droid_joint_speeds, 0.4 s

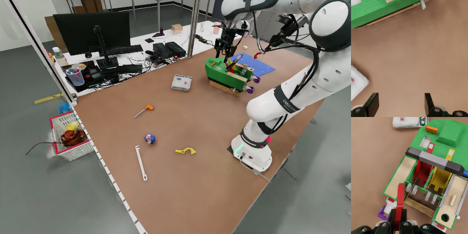R joints 33 -11 28 -130 4 150 20, 289 16 352, 30 43 -86, 66 -74 -14, 10. L joints -24 -19 -1 -130 0 109 75, 411 356 328, -3 1 -100, -99 13 3, 64. Camera -50 1170 752, 47 -48 -74, -66 -75 7

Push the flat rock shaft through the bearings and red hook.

[0.07, 0.10, -0.03, 0.14, -0.09, -0.20, -0.61, 1.00, 0.27, 0.01, -0.24, 0.02, -0.09, -0.02, -1.81, 0.28]
